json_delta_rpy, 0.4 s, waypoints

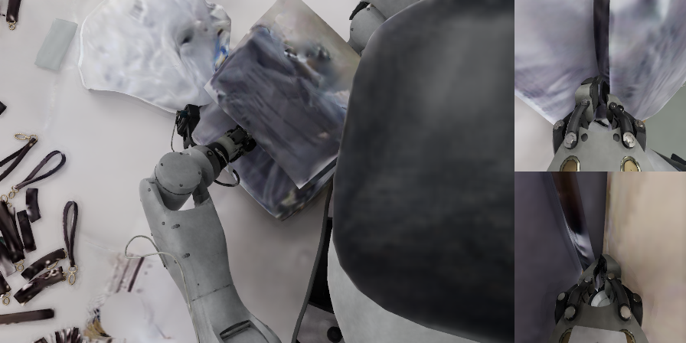R 210 -269 65, 41 71 -57, -28 -49 -82, 0. L 305 -192 106, -36 -70 -62, -35 -52 78, 0. Camera 217 62 944, 6 -21 -98, -96 -27 0

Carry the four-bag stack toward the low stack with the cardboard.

{"right": {"position": {"x": -0.2, "y": 0.3, "z": 0.9}, "rotation": {"roll": -0.4, "pitch": 0.4, "yaw": -0.1}}, "left": {"position": {"x": 2.0, "y": 3.9, "z": 0.1}, "rotation": {"roll": -0.4, "pitch": -0.2, "yaw": 0.0}}}
